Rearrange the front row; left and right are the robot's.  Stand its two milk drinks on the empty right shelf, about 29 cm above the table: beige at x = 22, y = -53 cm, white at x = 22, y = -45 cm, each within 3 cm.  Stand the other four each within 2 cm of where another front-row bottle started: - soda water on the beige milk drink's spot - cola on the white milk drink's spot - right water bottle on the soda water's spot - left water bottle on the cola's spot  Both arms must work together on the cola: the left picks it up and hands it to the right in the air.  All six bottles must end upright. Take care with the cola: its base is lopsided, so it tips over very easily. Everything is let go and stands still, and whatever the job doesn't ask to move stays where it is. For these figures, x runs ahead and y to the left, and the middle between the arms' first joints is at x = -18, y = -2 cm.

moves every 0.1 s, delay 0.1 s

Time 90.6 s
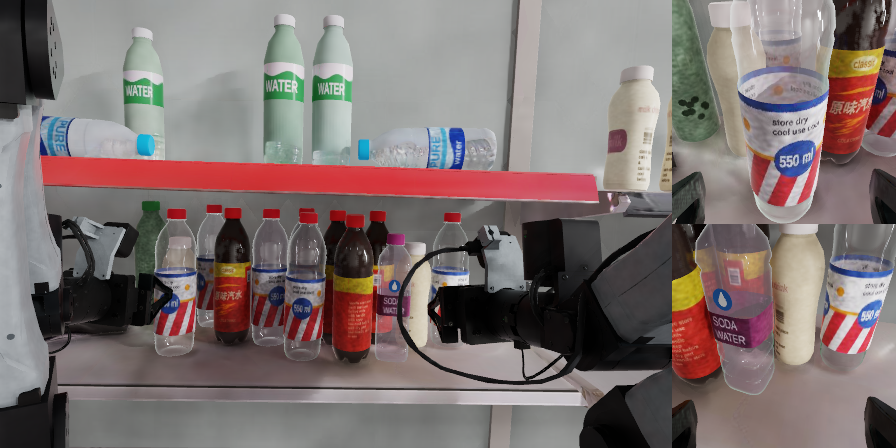C505 R543540390473521594596500528084 L428540401523516596597499477082

R501498501 L501497503
R501498501 L501497503
R501498501 L501497503
L501497503
L501497503
L501497503
L501498503
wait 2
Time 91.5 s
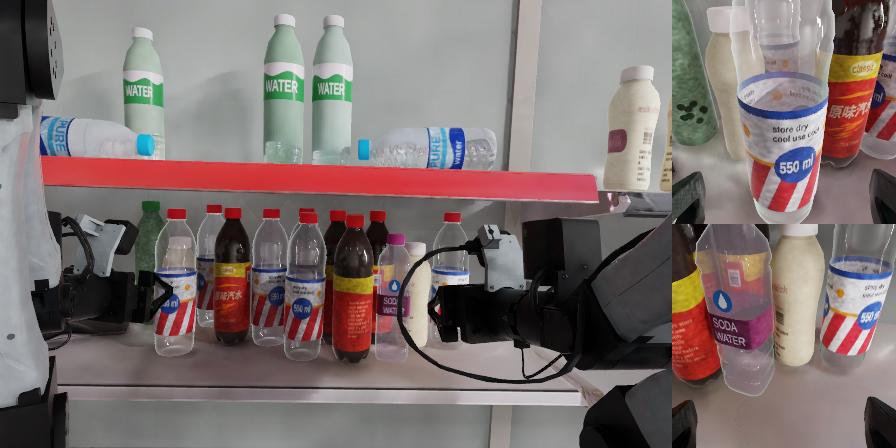C505 R543539390473521594596500528084 L428539402524516596597499475082

hold
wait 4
L503498511503500500500
L504498521505499501500
L506499533506498500500
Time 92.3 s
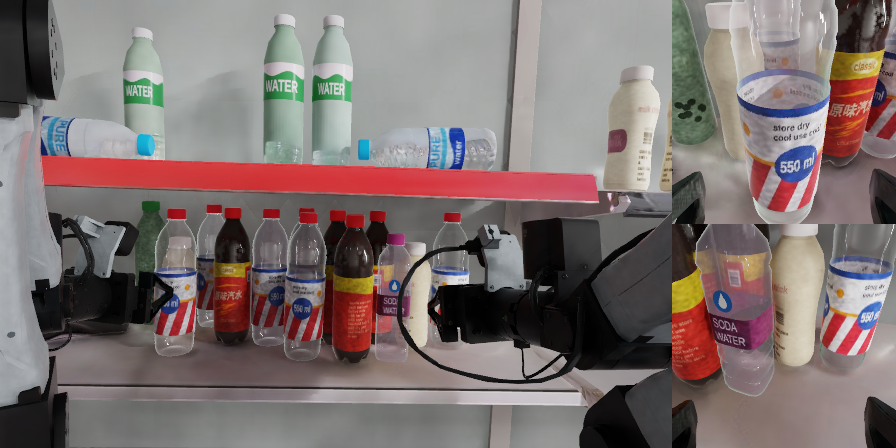C505 R543539390473521594596500528084 L428541403525517595597498475082

L507496540507497500500
L505492540508496500500
L503491537507496499500
L501492529505495499500
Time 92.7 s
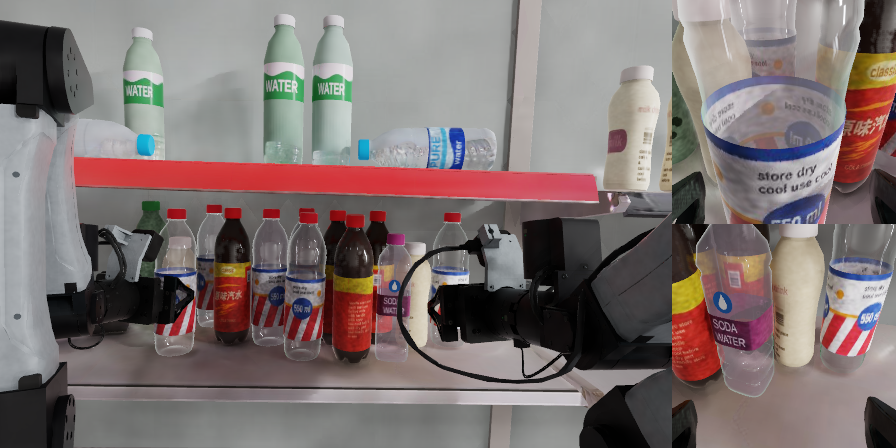C505 R543539390473521594596500528084 L432544415527515595596498473082

L501494523503496499500
L499495513502496499460
L498497506501497499460
L499498502501497499460
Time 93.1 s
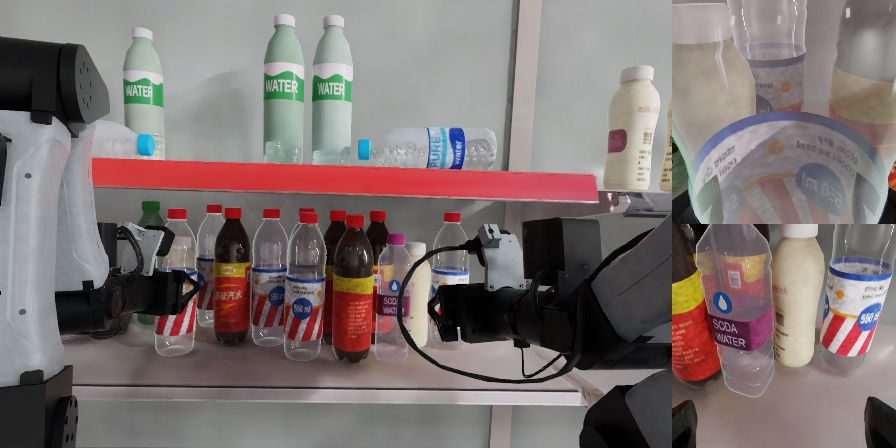C505 R543539390473521594596500528084 L433543422526513596597499474064

L499498501501498499460
L499498501501498499460
L499478503506498500490
L499458504512499502490
L500448504515499503490
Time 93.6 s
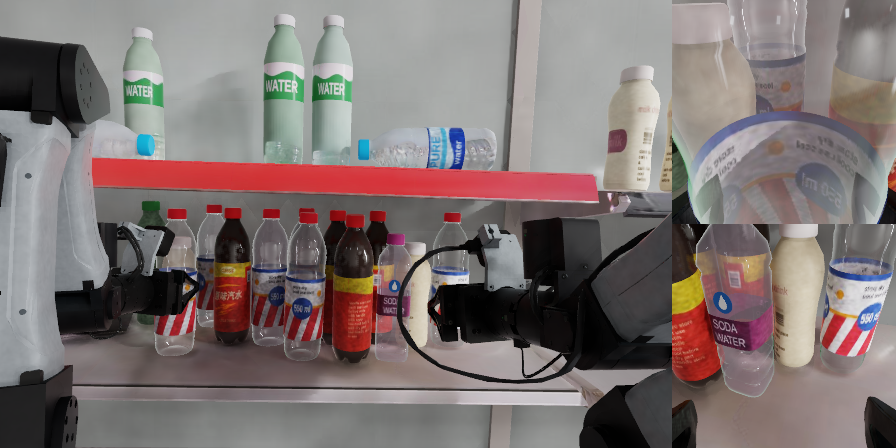C505 R543539390473521594596500528084 L432543422526513596597499474064

L500439503518500504490
L506436499520500504490
L511433495521500505490
L522434489523501505490
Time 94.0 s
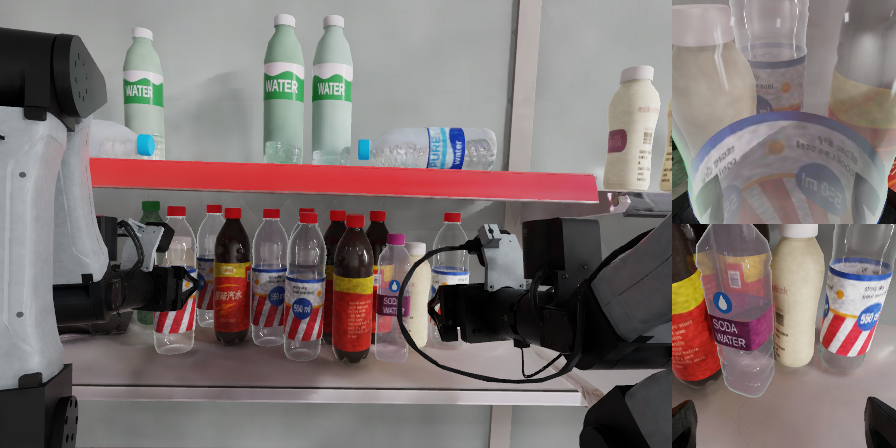C505 R543539390473521594596500528084 L433541422525515596597498475064

L530440483523502504490
L535447481522502502490
L536447483522502501490
L535443486524501501490
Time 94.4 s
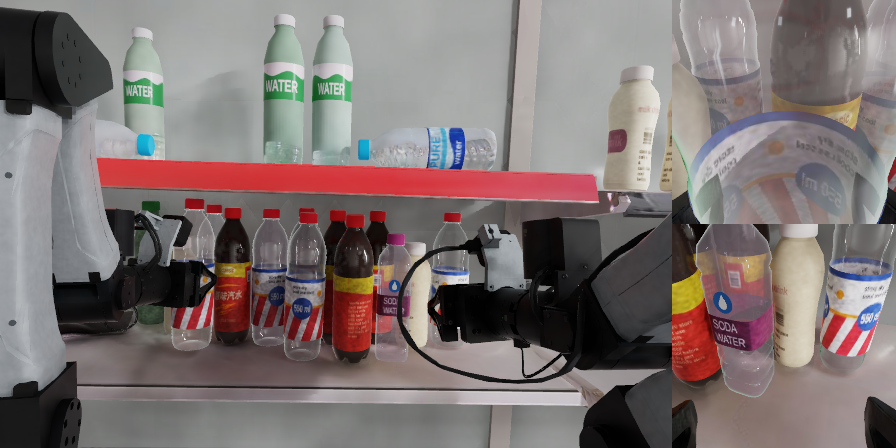C505 R543539390473521594596500528084 L443539417530514594595498470064

L534438489526501500490
L534439492526501499490
L533441494525501497490
L532441500524501496490
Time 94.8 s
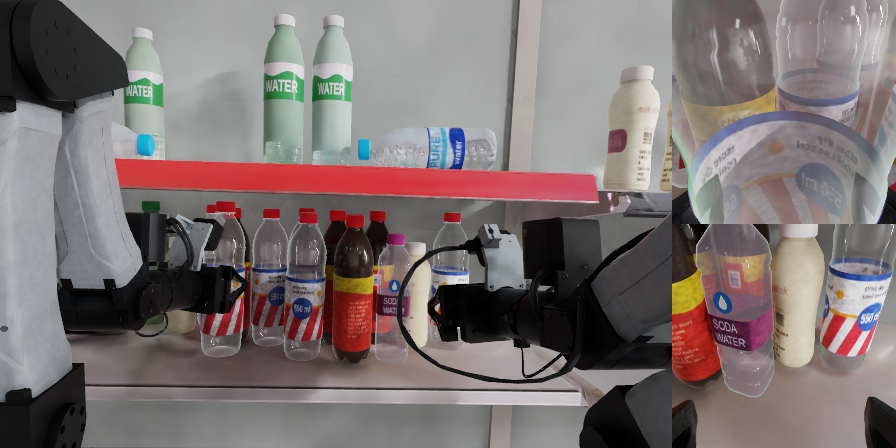C505 R543539390473521594596500528084 L457539413536514592593499464064

L530441504524500495490
L524440508525500495490
L519439512525500494490
L512440514526500494490
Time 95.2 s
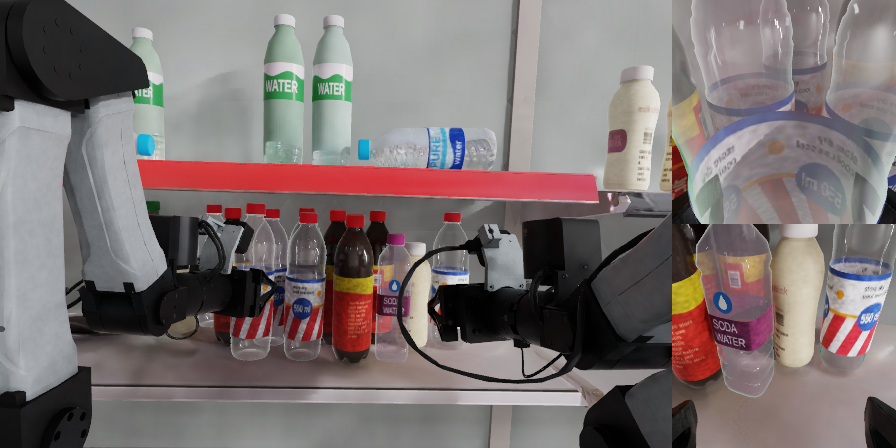C505 R543539390473521594596500528084 L469540412541514590591499459064

L508439513527500494490
L504447509525500494490
L502455504523499494490
L501463503519499495490
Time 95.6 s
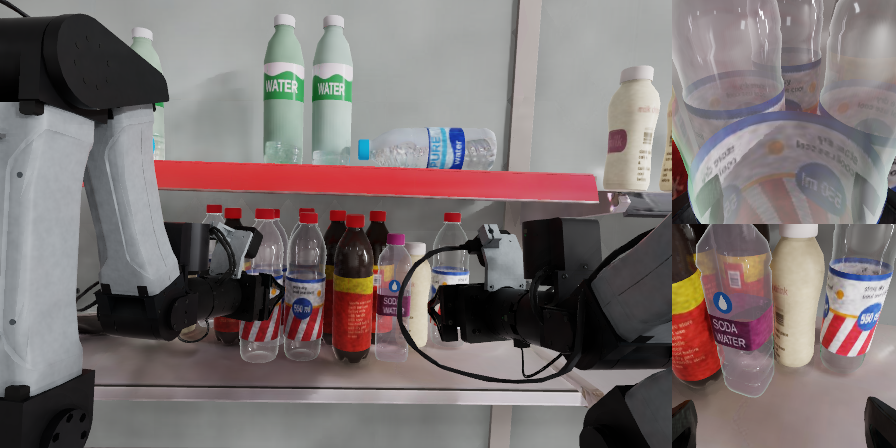C505 R543539390473521594596500528084 L471542415542513590591499458064

L500466502516498495490
L500472501512498496490
L500473500511499497490
L500478500509499497490
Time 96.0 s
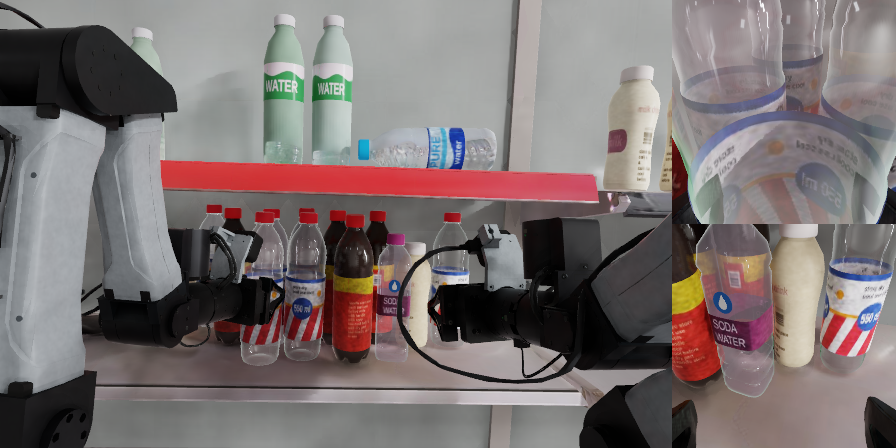C505 R543539390473521594596500528084 L471543415542512590591499458064

L499482499508499497490
L499485499506498498490
L498488499505498498490
L498491499504498498490
L498494498503499499490
L498496498502499499490
L498496499502499499516
L497495499502499499516
L498495499502499499515
L499495499
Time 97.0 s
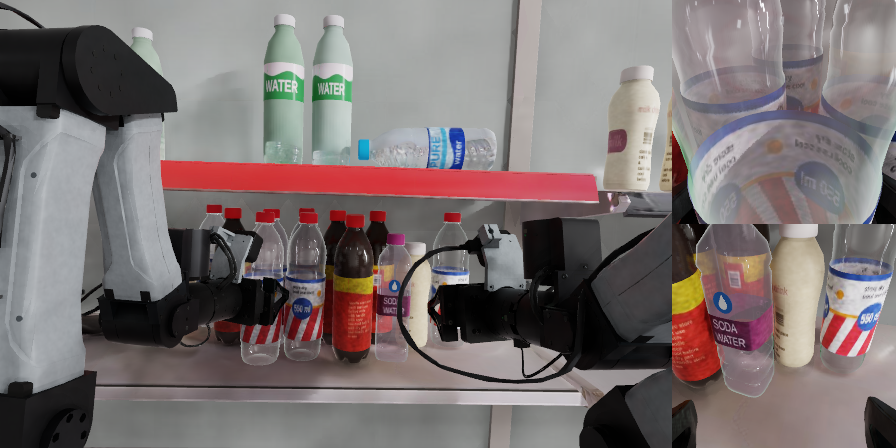C505 R543539390473521594596500528084 L471543415542512590591499458078

L499495499
L499495499
L499495499
L499495499
L499495499
L499495499
L499496499
L499497499
L499499498
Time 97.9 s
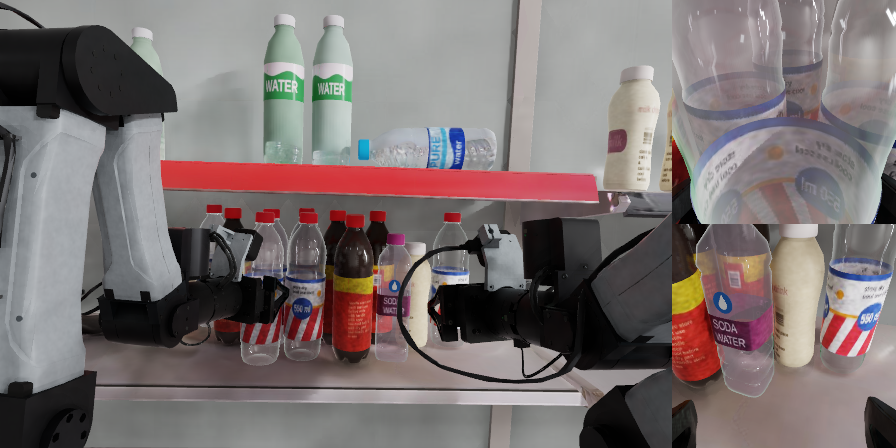C505 R543539390473521594596500528084 L471542415542510590591500458079

L499500498
L499500498
L499501498
L499501498
L499501498
L499501498
L499501498
L499501498
L495502489498499500500
L492502480497500501500
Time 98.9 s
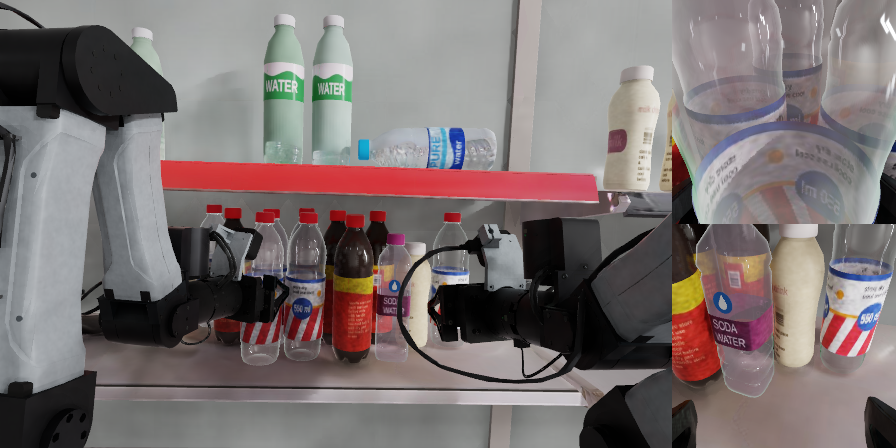C505 R543539390473521594596500528084 L471542415542510590591500458079

L488502472495500502500
L486503470493500502500
L487506469492501502514
L489511470491501503514
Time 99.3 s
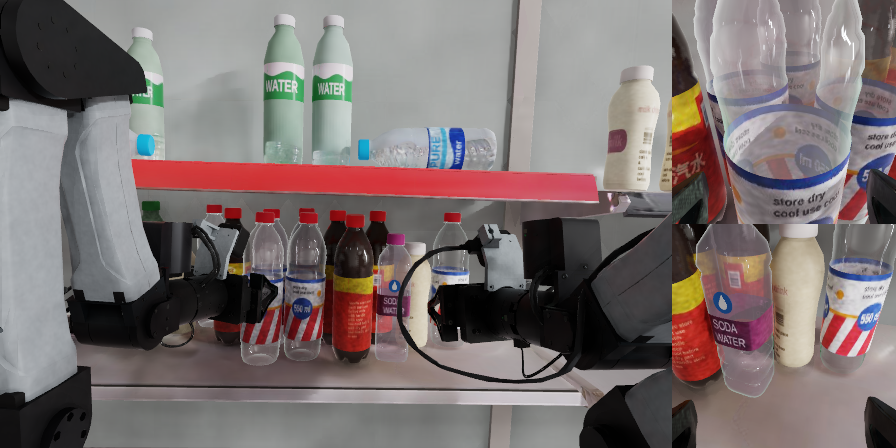C505 R543539390473521594596500528084 L467539407540511591591499460082

L491513474491502503507
L493514478491502503500
L495514482492502503500
L497514484492502503506
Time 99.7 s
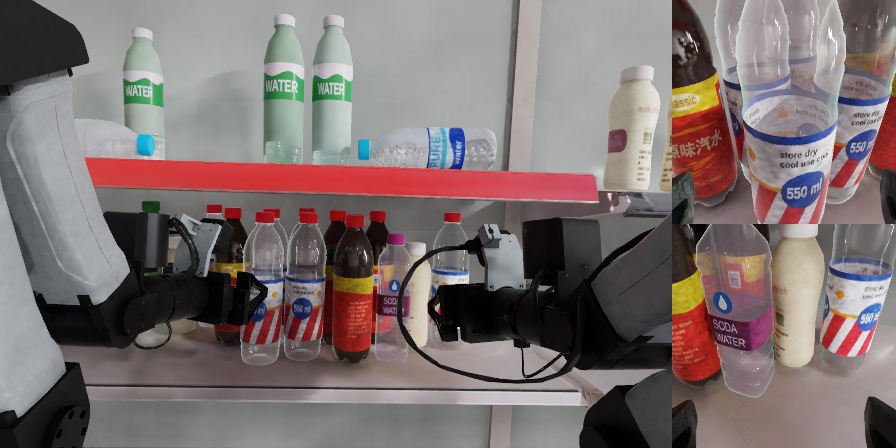C505 R543539390473521594596500528084 L463537400540513591592499460092

L498513487493502502506
L497511488494502502500
L497511489494502502500
L497510489495502502500
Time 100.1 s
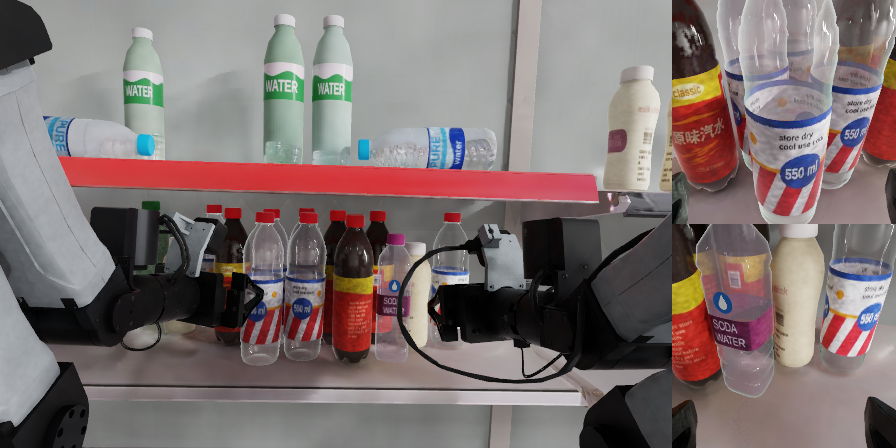C505 R543539390473521594596500528084 L462537396540516590592499460097

L498509489495502502500
L499510491495501502500
L501511494496501501500
L501512496495501501500
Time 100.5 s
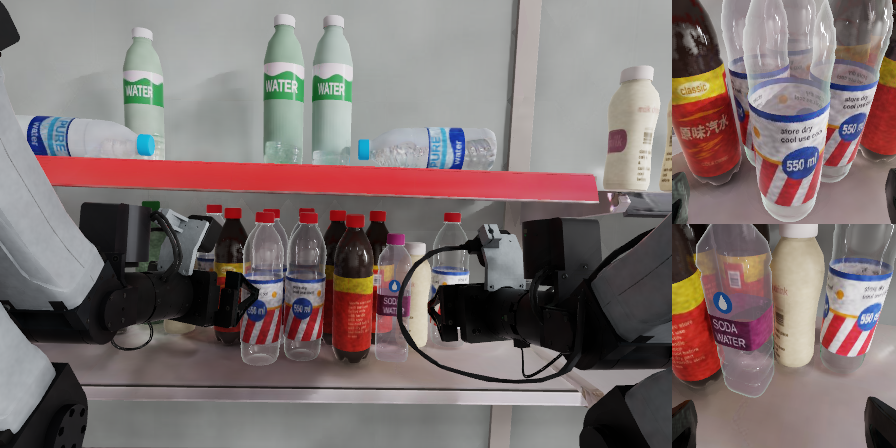C505 R543539390473521594596500528084 L461536394540516590592500460097

L501512496496501501500
L501509497497501501500
L501508497497501501500
L501507498497501501500
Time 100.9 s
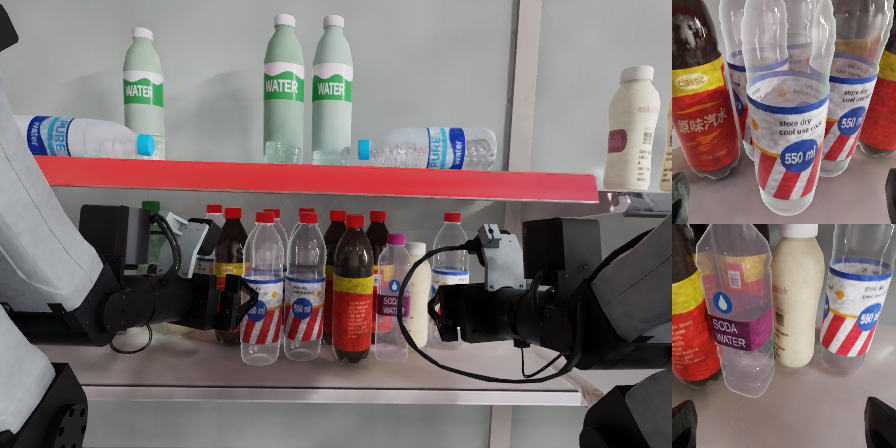C505 R543539390473521594596500528084 L461538394540517590592499460097

L501507498497501501500
L501507498497501501500
L501507498497501501500
L501506498498501501500
L501505498
L501504498
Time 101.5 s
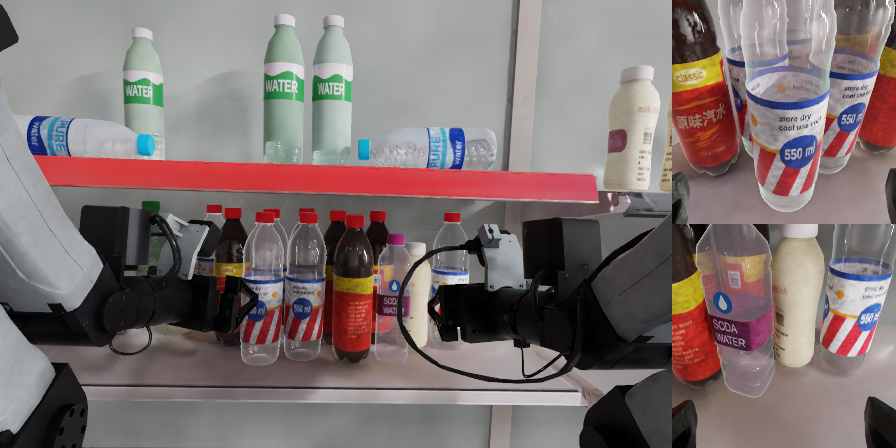C505 R543539390473521594596500528084 L461538394540519590591499460097

L501504498
L501504498
L501504498
L501504498
L501504499
L501504499
L500503499
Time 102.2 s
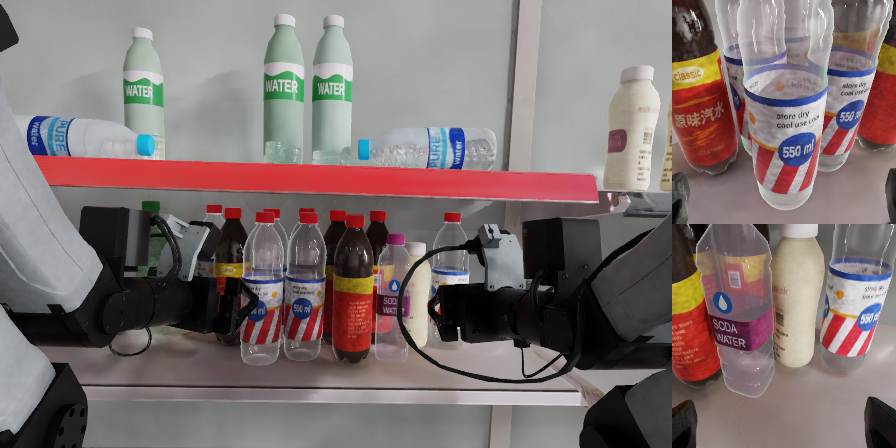C505 R543539390473521594596500528084 L461539393540519590591499459097

L500503500
hold
hold
hold
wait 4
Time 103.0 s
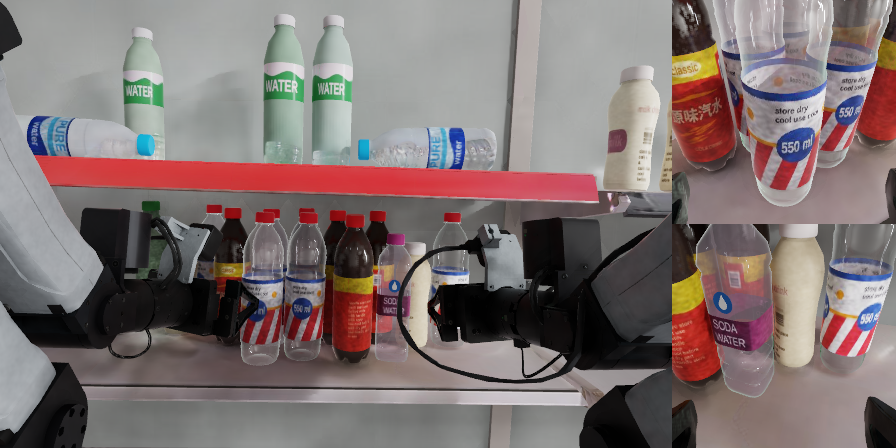C505 R543539390473521594596500528084 L461540393541520589591499459097

hold
hold
hold
hold
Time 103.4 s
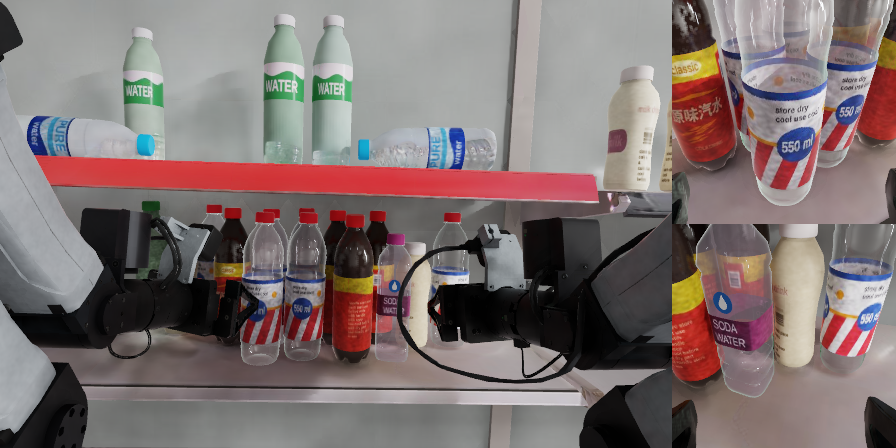C505 R543539390473521594596500528084 L461540393541520589591499459097

hold
hold
hold
hold
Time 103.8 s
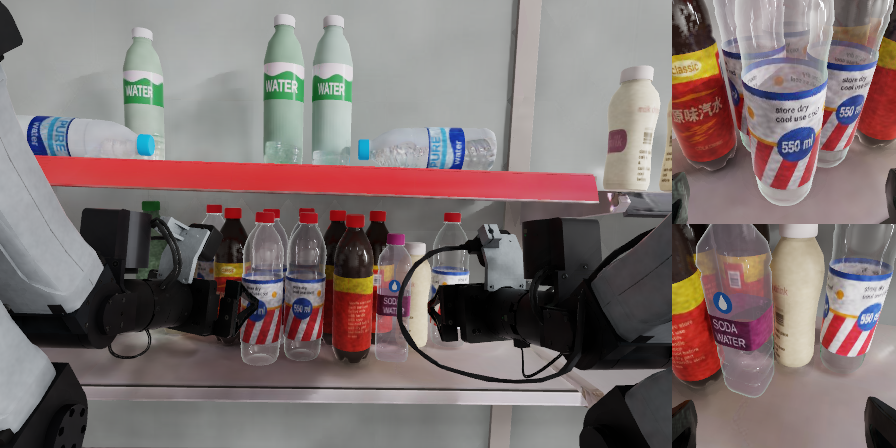C505 R543539390473521594596500528084 L461540393540520589591499459097

done
